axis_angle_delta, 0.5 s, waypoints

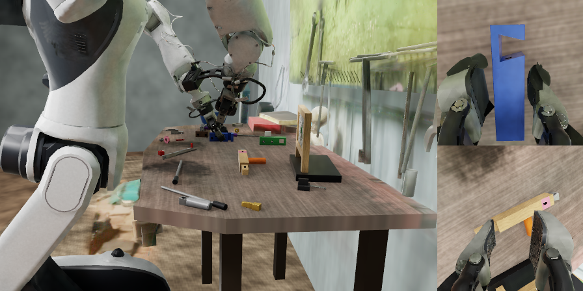R 331 -70 169, -20 56 -80, 35 80 48, 34. L 381 357 15, 49 -6 -87, -12 -99 0, 34. Camera 214 -1083 336, 10 97 -24, 99 -11 0

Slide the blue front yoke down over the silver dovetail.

right position: 0.0 0.0 0.0; gripper: 3.4
left position: 0.0 -0.3 2.1; rotation: -0.14 0.60 -0.79 0.1; gripper: 0.0
